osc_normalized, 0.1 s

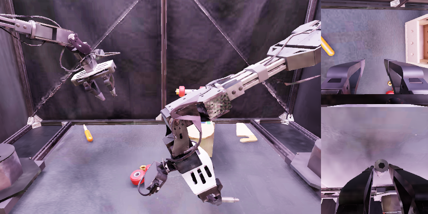R -104 -91 63, 2 -44 -90, 100 6 -1, 21. L 245 202 196, 32 -38 -87, -15 -92 35, 35. Camera -467 43 409, 94 -4 -34, -4 -100 0

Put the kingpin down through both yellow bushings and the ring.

[0.000, 0.000, 0.000, 0.000, 0.000, 0.000, 1.00, 0.000, 0.000, 0.000, 0.000, 0.000, 0.000, -0.20]
